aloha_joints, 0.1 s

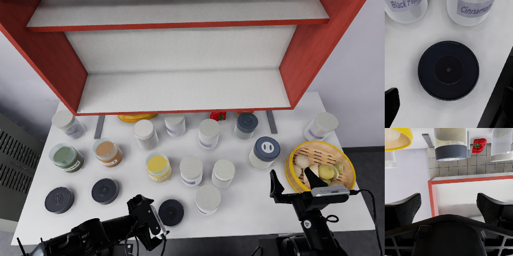R joints 2 1 0 1 14 7, 193 -285 186, 98 7 -18, -6 100 6, 100. L joints -59 50 -12 -3 18 2, 100 116 84, 28 -52 -81, -88 -48 1, 100. Camera -5 1 803, 51 -1 -86, -3 -100 -1
[-1.031, 0.871, -0.207, -0.049, 0.307, 0.037, 1.00, 0.040, 0.014, -0.006, 0.015, 0.239, 0.125, 1.00]

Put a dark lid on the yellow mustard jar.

[-1.027, 0.883, -0.206, -0.055, 0.294, 0.035, 1.00, 0.040, 0.014, -0.006, 0.015, 0.239, 0.125, 1.00]
